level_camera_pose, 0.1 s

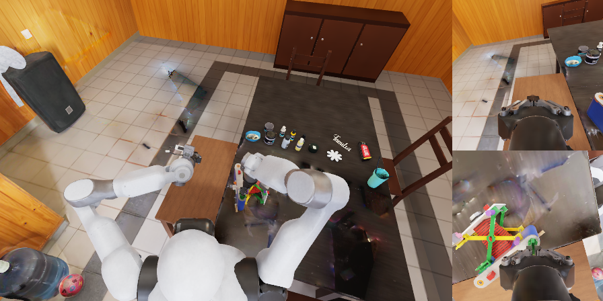R 106 1010 537, -11 99 7, -57 -1 -82, 6. L -136 911 728, 10 60 79, 96 14 -23, 0. Camera 1162, 2 77 63, 100 -2 0
R526752384489599507443499418006 L466728432510560579596514477000

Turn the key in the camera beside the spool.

R527752384491599508430500429000
